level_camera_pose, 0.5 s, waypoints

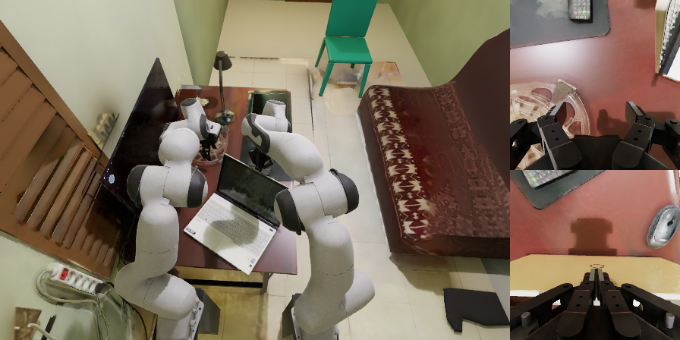R 9 1003 682, -21 92 -33, 85 0 -52, 2. L -226 1059 824, 15 99 -3, -21 0 -98, 70. Camera 1211, -1 83 56, 100 1 0
R502751421479592467585500448002 L444765456515599497479500402070

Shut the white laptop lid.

R490742399474588460584500445002
